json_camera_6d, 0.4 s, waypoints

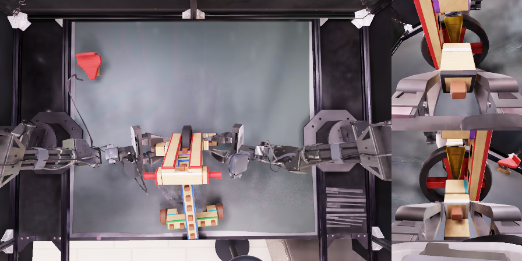R 37 43 776, -93 -12 34, -1 -93 -36, 30. L -89 46 781, 92 -14 36, -2 92 39, 31. Camera 846, 1 -4 -100
{"right": {"position": [0.037, 0.043, 0.776], "rotation": [-0.363, 0.343, -0.866, -0.014, -0.932, -0.363], "gripper": 0.030}, "left": {"position": [-0.089, 0.046, 0.781], "rotation": [0.385, 0.370, -0.846, -0.016, 0.919, 0.395], "gripper": 0.031}}

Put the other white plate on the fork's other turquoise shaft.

{"right": {"position": [0.045, 0.044, 0.784], "rotation": [-0.359, 0.344, -0.868, -0.016, -0.932, -0.363], "gripper": 0.000}, "left": {"position": [-0.088, 0.046, 0.781], "rotation": [0.385, 0.372, -0.844, -0.022, 0.918, 0.395], "gripper": 0.000}}
